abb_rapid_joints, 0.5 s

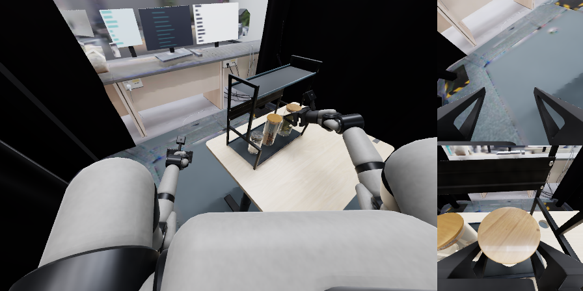R joints -8 35 11 -102 21 34 -44, 651 -295 142, 76 51 -41, 54 -84 -3, 66. L joints 5 14 1 -97 -1 40 0, 598 286 -77, 75 15 -65, 0 -98 -22, 89. Torso joints 440. Base. Camera 62 60 536, 70 1 -71, -1 -100 -2
T_ROB_R: MoveAbsJ [-8.3,35.2,11.4,-102.1,21.3,34.2,-44.0], vmax, fine, tool0;
T_ROB_R: g_MoveTo 65.7;
T_ROB_L: MoveAbsJ [4.7,13.5,0.8,-96.5,-0.9,39.9,0.0], vmax, fine, tool0;
T_ROB_L: g_MoveTo 89.4;
Set_torso [440.0];
Set_base [0.0,0.0,0.0];

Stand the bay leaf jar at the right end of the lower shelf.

T_ROB_R: MoveAbsJ [-10.5,32.7,9.0,-97.6,19.2,31.5,-43.5], vmax, fine, tool0;
T_ROB_R: g_MoveTo 25.6;
